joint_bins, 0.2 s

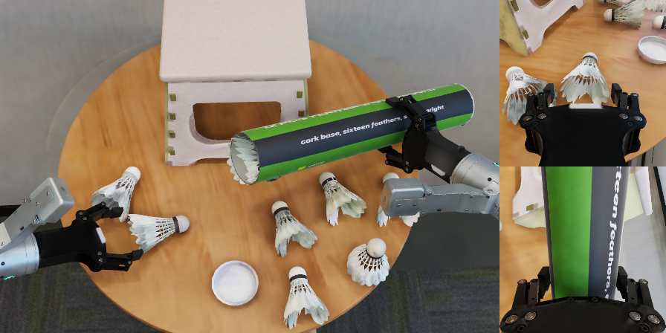R joints 54 42 -72 -63 -7 -16 4, 642 -193 131, 75 56 -36, 48 -8 87, 67. L joints -54 50 90 -60 -59 -17 -39, 508 201 42, 41 -76 -51, -88 -48 0, 70. Camera 157 4 859, 50 1 -87, 1 -100 -1

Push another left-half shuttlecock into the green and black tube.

128 128 128 128 128 128 128 97 130 117 128 137 129 128 132 252
